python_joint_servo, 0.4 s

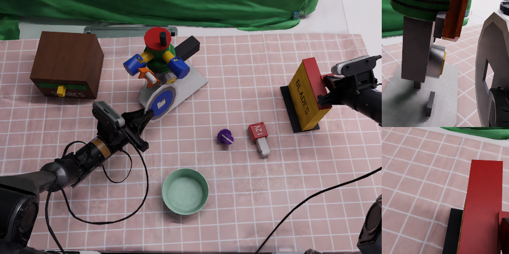R joints -25 94 -63 60 40 -84, 434 -346 170, 72 28 -64, 36 -93 0, 0. L joints -14 98 -28 35 -60 -25, 358 100 130, 71 -68 -17, -67 -73 16, 3. Camera 10 -3 912, 37 -1 -93, 1 -100 1
right.servo_j([-0.434, 1.640, -1.107, 1.039, 0.694, -1.467])
right.gripper.move(0.000)
left.servo_j([-0.250, 1.714, -0.489, 0.603, -1.051, -0.430])
left.gripper.move(0.003)

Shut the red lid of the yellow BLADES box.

right.servo_j([-0.435, 1.649, -1.103, 1.038, 0.678, -1.466])
left.servo_j([-0.276, 1.889, -0.695, 0.659, -0.993, -0.356])
left.gripper.move(0.000)
